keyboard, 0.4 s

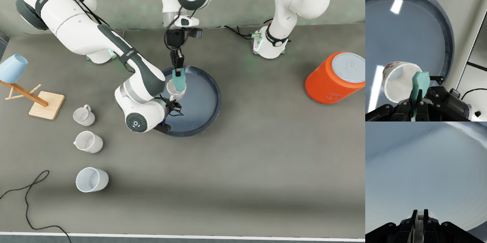R -85 791 390, 23 78 58, -92 -1 38, 13. L -54 665 460, 1 76 -65, 32 -62 -72, 7. Camera 936, -5 94 34, 100 5 0

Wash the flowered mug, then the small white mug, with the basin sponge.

R> x13 L> a12 r14 s4 i15 q19 j9 x7
